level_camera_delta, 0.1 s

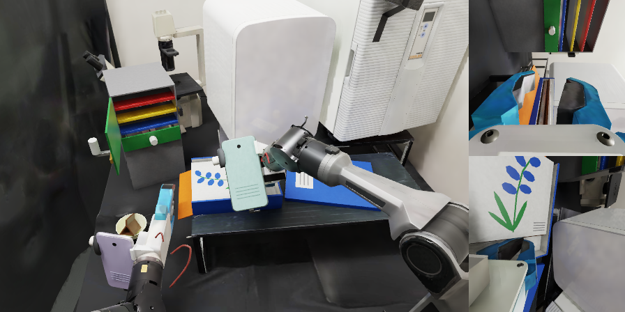R 63 561 660, -18 71 68, -19 -70 68, 0. L -160 569 580, -7 4 100, 0 -100 4, 40. Camera 744, 0 61 79, 100 1 0

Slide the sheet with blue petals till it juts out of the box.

R477497498501499501500 L500500500500500500499
